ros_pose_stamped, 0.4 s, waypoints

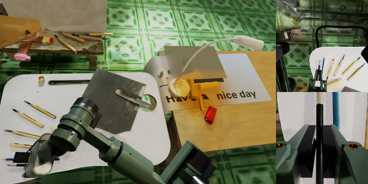R 386 130 24, 6 47 -88, 99 -14 -1, 7. L 406 422 327, 1 -1 -100, 100 -1 1, 75. Camera 251 -90 703, 47 -22 -86, -16 -97 16
right_pose: {position: {x: 0.3861, y: 0.1304, z: 0.0242}, orientation: {x: -0.734, y: -0.634, z: -0.183, w: 0.162}}
right_gripper: {position: 0.0069}
left_pose: {position: {x: 0.4059, y: 0.4223, z: 0.3266}, orientation: {x: 0.711, y: 0.703, z: -0.001, w: 0.008}}
left_gripper: {position: 0.0754}

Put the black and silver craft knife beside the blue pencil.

right_pose: {position: {x: 0.3864, y: 0.1306, z: 0.0212}, orientation: {x: -0.735, y: -0.633, z: -0.179, w: 0.163}}
right_gripper: {position: 0.0000}
